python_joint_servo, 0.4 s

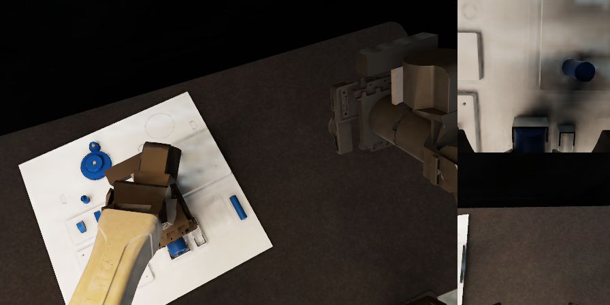R joints -5 70 70 -42 1 0, 326 -280 215, 73 -7 -68, -9 -100 1, 73. L joints -31 112 83 -51 -4 -35, 309 51 37, 17 -2 -98, 8 -100 3, 42. Camera 162 16 756, 34 -16 -93, -40 -92 1
right.servo_j([-0.085, 1.229, 1.213, -0.728, 0.015, -0.001])
right.gripper.move(0.073)
left.servo_j([-0.538, 1.957, 1.448, -0.897, -0.073, -0.616])
left.gripper.move(0.042)

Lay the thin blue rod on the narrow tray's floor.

right.servo_j([-0.249, 1.208, 1.178, -0.768, 0.003, 0.006])
left.servo_j([-0.542, 1.868, 1.433, -0.915, -0.092, -0.608])
